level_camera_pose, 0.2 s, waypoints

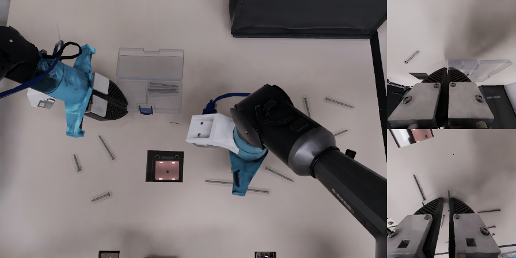R 85 678 137, 1 100 -2, 23 1 97, 14. L -151 664 231, 52 85 -3, 4 1 100, 2. Camera 692, -1 96 27, 100 1 0
R521669284501600498523501597014 L462666308552585497504501600002

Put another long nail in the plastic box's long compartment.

R521671285501600498524502597013 L462666308552585497504502600000
